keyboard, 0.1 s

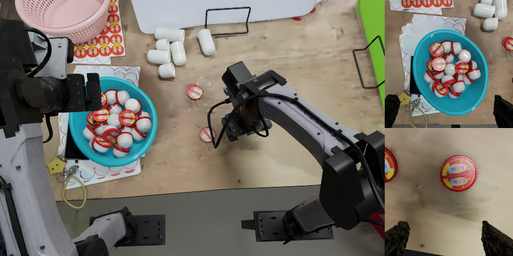R 139 742 246, 2 100 -3, 94 -1 33, 72. L -241 498 250, -2 87 49, 100 0 5, 94. Camera 815, -1 94 33, 100 1 0

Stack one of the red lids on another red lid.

R> d1 f6 w5
